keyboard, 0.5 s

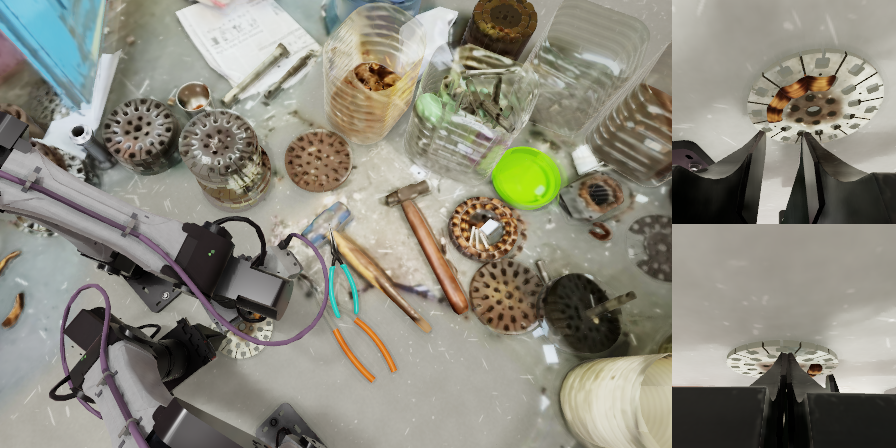R -199 783 65, 18 97 14, -59 -1 81, 0. L -182 769 106, 3 100 -4, 58 -5 -81, 30. Camera 799, 0 94 33, 100 0 0

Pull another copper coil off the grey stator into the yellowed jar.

L> a1 f14 s1 i1 j4
